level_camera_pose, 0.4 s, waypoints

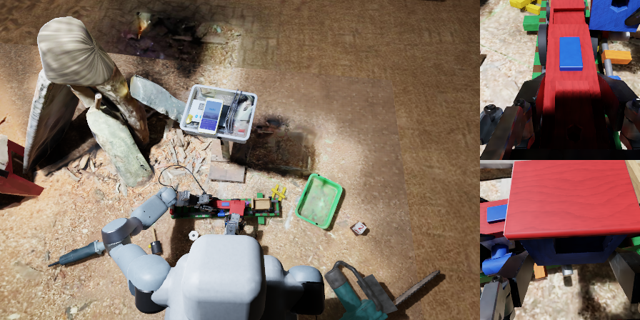R -17 1440 305, 12 74 66, 99 -2 -15, 64. L -106 1464 370, 87 50 0, 1 -3 -100, 44. Camera 1568, 0 92 40, 100 0 0
R496860326512574566599498485064 L474866342587550500501497400044

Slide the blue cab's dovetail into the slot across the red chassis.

R496860327513574566599498483023 L474866343587550500501497400000
